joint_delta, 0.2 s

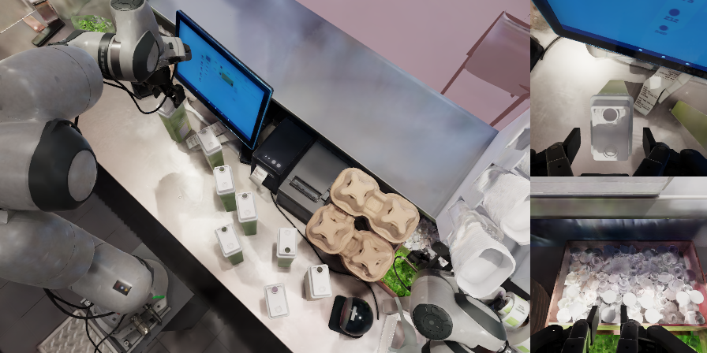R joints 114 -40 -117 -134 -124 154 97, 586 -263 96, 62 0 -78, 0 -100 0, 27. L joints 15 1 20 -130 0 130 22, 421 601 206, -1 0 -100, 21 -98 0, 71. Camera 155 -29 1106, 28 26 -92, 67 -74 0

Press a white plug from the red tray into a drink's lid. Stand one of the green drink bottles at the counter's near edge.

R537447466534478483489501 L501526500479486553517501
